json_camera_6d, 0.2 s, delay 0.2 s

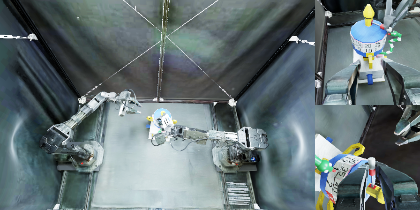R -5 90 1007, -67 -19 72, -35 -77 -53, 10. L -105 24 1028, 89 33 31, -16 86 -48, 33. Camera 1236, 3 -46 -89
{"right": {"position": [-0.005, 0.090, 1.007], "rotation": [-0.657, 0.608, -0.445, -0.354, -0.771, -0.530], "gripper": 0.010}, "left": {"position": [-0.105, 0.024, 1.028], "rotation": [0.425, -0.379, -0.822, -0.159, 0.863, -0.480], "gripper": 0.033}}

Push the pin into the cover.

{"right": {"position": [-0.003, 0.086, 1.009], "rotation": [-0.661, 0.609, -0.439, -0.356, -0.769, -0.530], "gripper": 0.000}, "left": {"position": [-0.105, 0.024, 1.028], "rotation": [0.426, -0.379, -0.822, -0.160, 0.862, -0.481], "gripper": 0.033}}
